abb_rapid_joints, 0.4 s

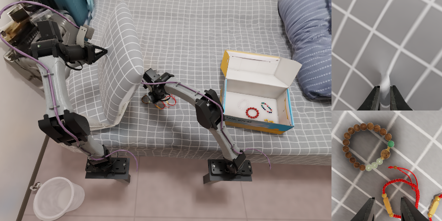R joints 48 137 119 -55 1 7, 363 84 66, 21 20 -96, 65 -76 -2, 23. L joints 18 95 113 -70 56 29, 387 285 400, 58 -69 -44, -64 -72 27, 9. Camera -153 29 924, 46 -1 -89, 1 -100 2
T_ROB_R: MoveAbsJ [47.7,137.3,119.4,-55.3,1.0,7.2], vmax, fine, tool0;
T_ROB_R: g_MoveTo 23.2;
T_ROB_L: MoveAbsJ [17.6,94.8,112.6,-69.9,56.1,29.1], vmax, fine, tool0;
T_ROB_L: g_MoveTo 9.2;

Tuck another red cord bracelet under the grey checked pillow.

T_ROB_R: MoveAbsJ [47.0,142.1,138.1,-64.9,3.0,8.0], vmax, fine, tool0;
T_ROB_R: g_MoveTo 37.2;
T_ROB_L: g_MoveTo 0.0;
